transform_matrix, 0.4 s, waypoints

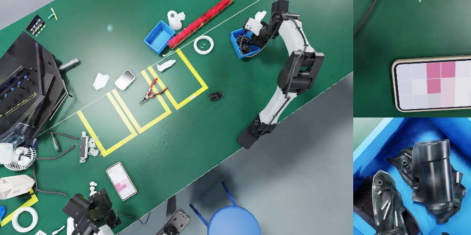R 303 -627 85, 34 2 -94, 27 -96 8, 34. L 281 365 153, 3 9 -100, 95 -33 0, 97. Camera 240 18 1025, 9 -12 -99, -75 -66 1
right matrix: 0.902 0.268 0.338 0.303 0.279 -0.960 0.016 -0.627 0.329 0.080 -0.941 0.085; gripper: 0.034
left matrix: 0.325 0.945 0.028 0.281 0.941 -0.327 0.092 0.365 0.096 -0.003 -0.995 0.153; gripper: 0.097

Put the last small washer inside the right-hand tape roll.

right matrix: 0.863 0.368 0.346 0.418 0.376 -0.925 0.046 -0.528 0.337 0.090 -0.937 0.090; gripper: 0.033
left matrix: 0.325 0.945 0.029 0.282 0.941 -0.327 0.093 0.365 0.097 -0.003 -0.995 0.153; gripper: 0.098
